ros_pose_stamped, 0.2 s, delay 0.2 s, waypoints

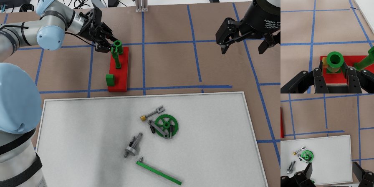R 474 -250 362, 3 -2 -100, -7 -100 2, 88. L 725 112 81, -4 -71 -71, -100 5 1, 43. Camera 176 -4 792, 41 2 -91, -2 -100 -4
right_pose: {position: {x: 0.4737, y: -0.2500, z: 0.3622}, orientation: {x: 0.999, y: -0.036, z: 0.014, w: 0.010}}
right_gripper: {position: 0.0875}
left_pose: {position: {x: 0.7249, y: 0.1119, z: 0.0814}, orientation: {x: 0.638, y: -0.668, z: 0.261, w: 0.281}}
left_gripper: {position: 0.0431}

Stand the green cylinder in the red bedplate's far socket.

right_gripper: {position: 0.0876}
left_pose: {position: {x: 0.7249, y: 0.1119, z: 0.0754}, orientation: {x: 0.638, y: -0.668, z: 0.265, w: 0.278}}
left_gripper: {position: 0.0028}
